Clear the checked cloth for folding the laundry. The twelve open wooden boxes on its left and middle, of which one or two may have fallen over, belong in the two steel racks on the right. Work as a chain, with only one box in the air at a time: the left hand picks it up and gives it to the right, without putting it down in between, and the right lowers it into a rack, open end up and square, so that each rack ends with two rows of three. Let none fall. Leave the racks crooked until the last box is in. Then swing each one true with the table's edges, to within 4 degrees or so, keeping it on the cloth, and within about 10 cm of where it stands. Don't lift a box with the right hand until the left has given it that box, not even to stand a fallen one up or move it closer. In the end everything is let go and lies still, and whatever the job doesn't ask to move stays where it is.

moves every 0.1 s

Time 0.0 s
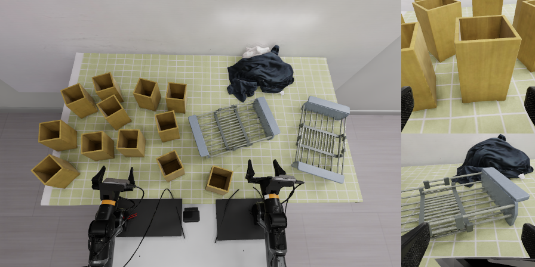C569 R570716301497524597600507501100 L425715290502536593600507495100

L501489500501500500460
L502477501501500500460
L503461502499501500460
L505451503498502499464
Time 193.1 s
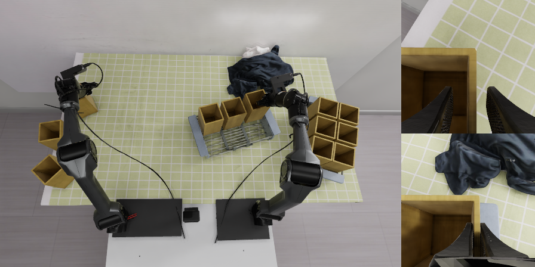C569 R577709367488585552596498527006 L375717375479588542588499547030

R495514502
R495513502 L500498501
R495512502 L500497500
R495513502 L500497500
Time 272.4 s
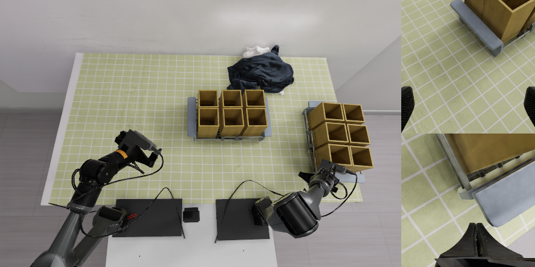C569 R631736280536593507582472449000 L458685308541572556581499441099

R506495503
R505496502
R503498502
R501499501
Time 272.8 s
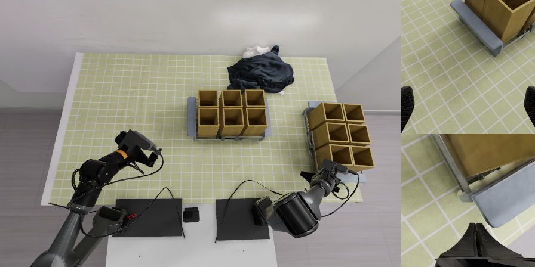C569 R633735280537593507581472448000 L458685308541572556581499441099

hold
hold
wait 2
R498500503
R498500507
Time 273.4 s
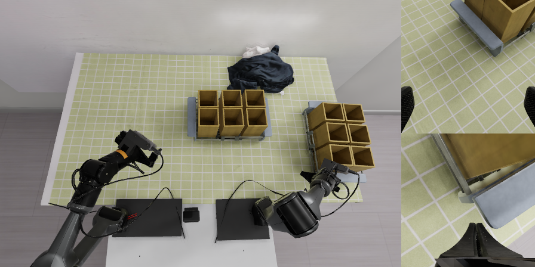C569 R633735281537592508581472448000 L458685308541572556581499441099

R498500511
R498501513
R500502508
R502502503
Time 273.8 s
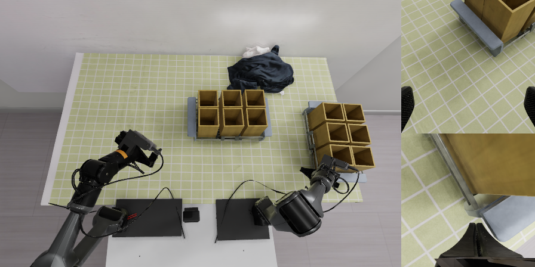C569 R633734285538592509581472448000 L458685308541572556581499441099

R504502498
R505502496499498500500
R504502496
R505502496499498501500
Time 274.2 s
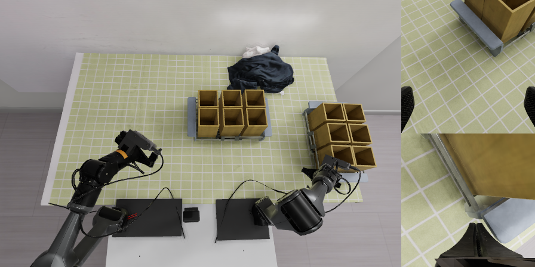C569 R635734285538592509581472449000 L458685308541572556581499441099

R505502495499498501500
R504502496
R503501496
R503501496
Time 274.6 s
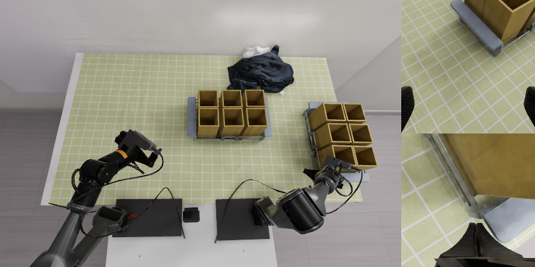C569 R637734284538592510582472451000 L458685308541572556581499441099

R502501497
R500502498
R499502498
R499502498
R499502498
R499502498
R499502498
R499501499
R499501499
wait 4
R491497500
R483493500
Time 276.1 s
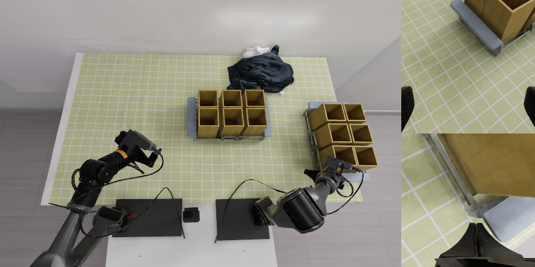C569 R637734283538592510582472450000 L458685308541572556581499441099

R482476498
R483462496
R487448486500501498500
R490440479502502494500
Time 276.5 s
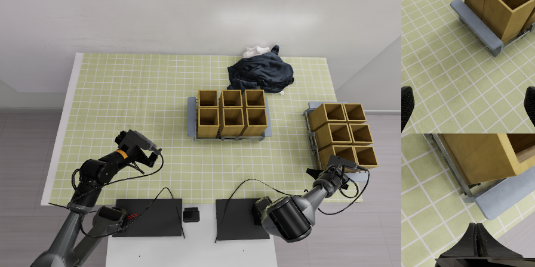C569 R634721281541591510581469450000 L458685308541572556581499441099

R493438469502504492540
R495439464502506490540
R495441461502507489540
R495442461503508488540
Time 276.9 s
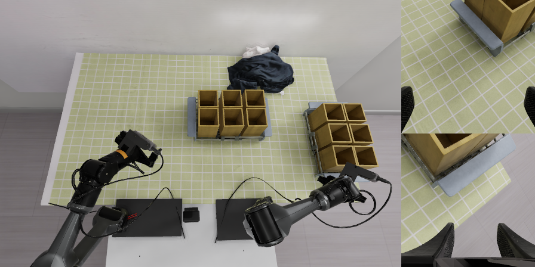C569 R635700269554584508571460442055 L458685308541572556581499441099

R495448466503507488540
R495453471502506489537
R494471484501503494521
R494487495501501498507
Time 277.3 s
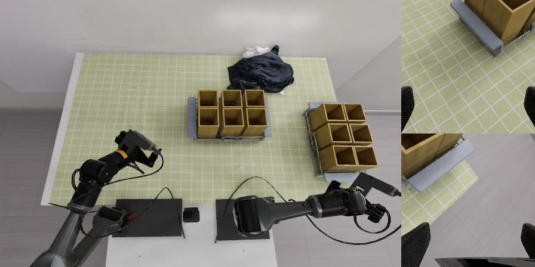C569 R636687260564577506562453437099 L458685308541572556581499441099

R494497501
R495500502
R495499502
R495499502
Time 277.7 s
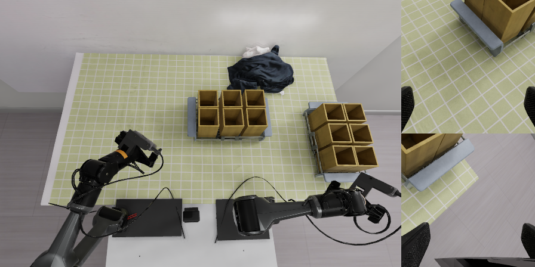C569 R636687260563577506562454437100 L458685308541572556581499441099

R496499502
R498499501
hold
hold
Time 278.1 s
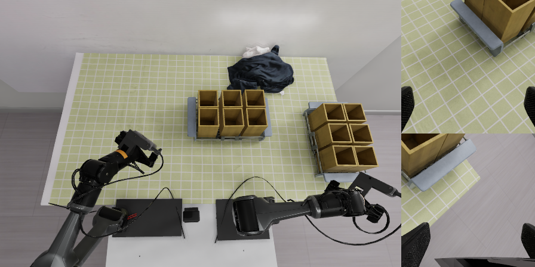C569 R635686260563577507562455436100 L458685308541572556581499441099

hold
hold
hold
hold
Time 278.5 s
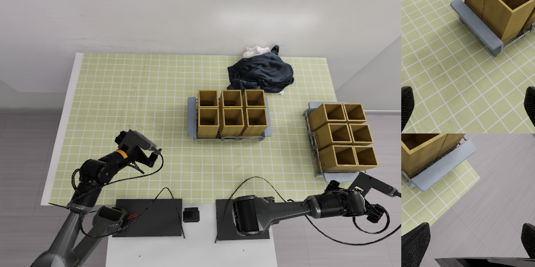C569 R635686260563577507562455436100 L458685308541572556581499441099

hold
hold
hold
hold
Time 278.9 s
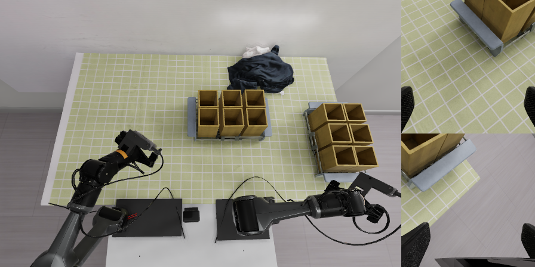C569 R635686260563577507562455436100 L458685308541572556581499441099

hold
hold
hold
hold
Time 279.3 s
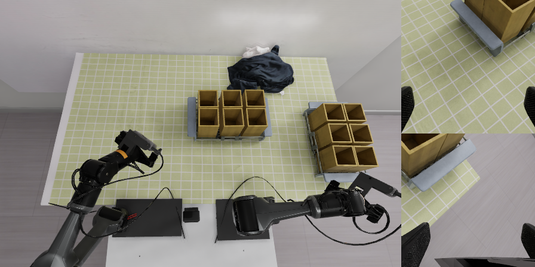C569 R635686260563577507562455436100 L458685308541572556581499441099

done
